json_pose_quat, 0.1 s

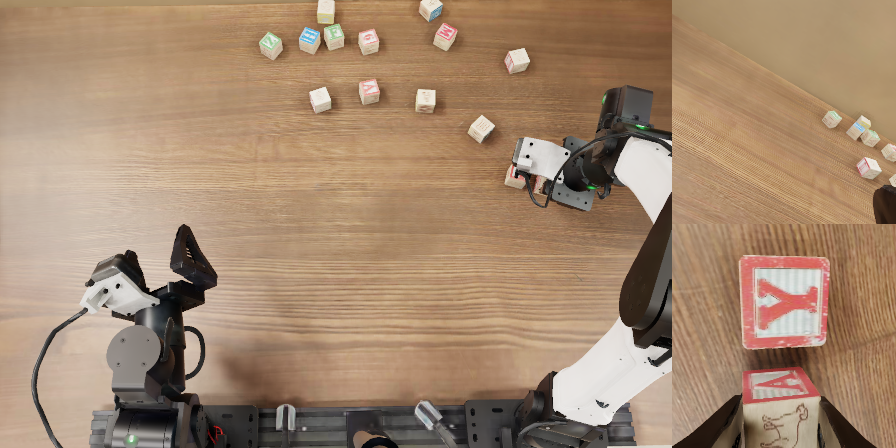R 378 -321 28, 24 13 -96, 93 -31 19, 33. L 238 273 169, 98 15 -16, 20 -87 45, 91. Camera 29 33 893, 31 0 -95, -2 -100 -1
{"right": {"position": [0.378, -0.321, 0.028], "rotation": [0.017, 0.798, 0.587, 0.137], "gripper": 0.033}, "left": {"position": [0.238, 0.273, 0.169], "rotation": [0.105, 0.723, 0.235, 0.641], "gripper": 0.091}}

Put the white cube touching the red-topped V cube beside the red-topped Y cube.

{"right": {"position": [0.382, -0.317, 0.026], "rotation": [0.016, 0.797, 0.588, 0.135], "gripper": 0.000}, "left": {"rotation": [0.105, 0.722, 0.235, 0.642]}}
